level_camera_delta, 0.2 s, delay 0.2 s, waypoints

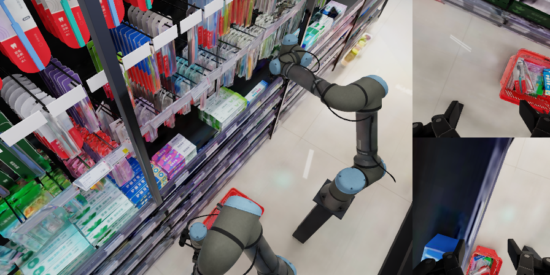R 432 1220 1273, -1 100 0, 93 1 -36, 67. L -37 1523 367, -1 100 0, 31 0 95, 88. Camera 2054, 0 82 58, 100 0 0

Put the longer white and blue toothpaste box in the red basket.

R498516497500500500499 L500500500500501500499
